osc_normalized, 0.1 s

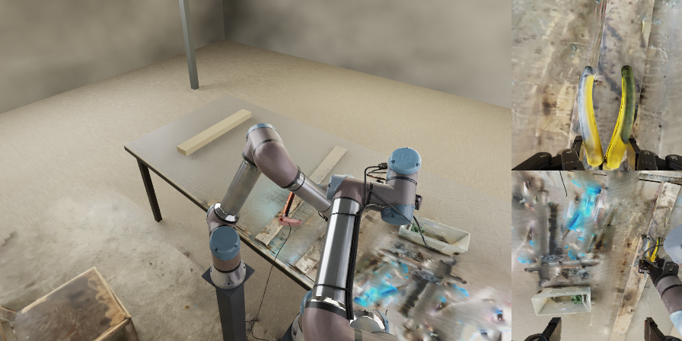R 373 -261 477, 49 0 -87, -2 100 -1, 88. L 509 -47 57, 0 0 -100, -6 100 0, 48. Camera -516 -347 1220, 62 48 -62, 61 -79 0

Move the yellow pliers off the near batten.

[0.000, 0.000, 0.000, 0.000, 0.000, 0.000, -1.00, 0.032, -0.169, -0.011, 0.000, 0.000, 0.069, 0.80]
